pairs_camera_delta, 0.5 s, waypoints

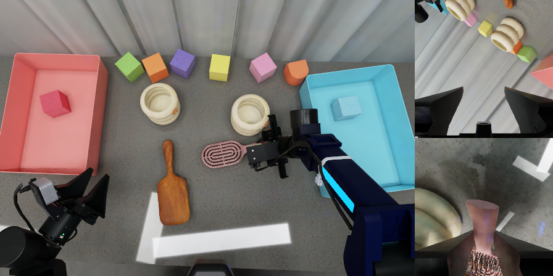R 153 24 835, -44 2 90, 20 98 8, 24. L -237 83 624, 47 -80 37, -74 -13 66, 69. Camera 855, -2 -20 -98

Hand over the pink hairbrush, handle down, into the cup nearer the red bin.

R: position x=-27 y=+18 z=-64 rotation rx=+1.6 ry=-11.2 rz=+10.5 grip=-24 | L: position x=+10 y=-3 z=-2 grip=-1
